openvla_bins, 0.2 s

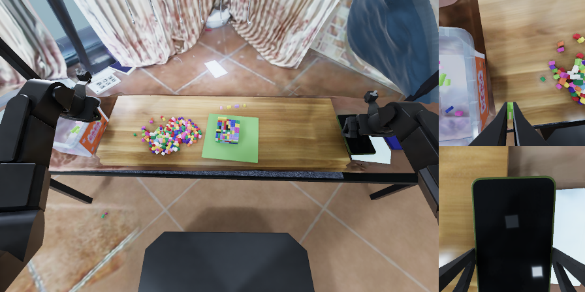R 475 -46 675, -2 24 97, 100 -2 2, 86. L -388 -93 619, 5 17 98, 99 15 -8, 6. Base. Camera 612, 0 -50 -87

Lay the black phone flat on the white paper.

165 121 131 133 128 131 205 89 126 117 144 128 135 10 128 128 128
